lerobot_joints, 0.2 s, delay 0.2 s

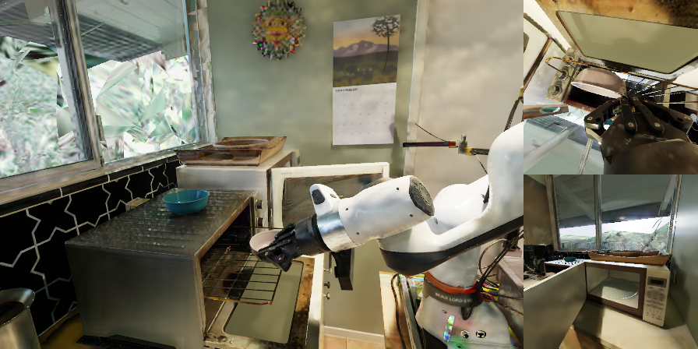R joints -21 -55 66 -163 -15 175 56, 424 250 186, 85 -13 -51, -2 96 -28, 6. Camera 220 762 499, 36 -91 -23, -93 -36 -4
{"j1.pos": -20.6, "j2.pos": -54.5, "j3.pos": 66.2, "j4.pos": -163.4, "j5.pos": -15.0, "j6.pos": 175.4, "j7.pos": 55.9, "grip.pos": 7}

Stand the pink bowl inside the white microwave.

{"j1.pos": -8.3, "j2.pos": -54.8, "j3.pos": 49.2, "j4.pos": -159.9, "j5.pos": -15.8, "j6.pos": 162.7, "j7.pos": 45.3, "grip.pos": 0}
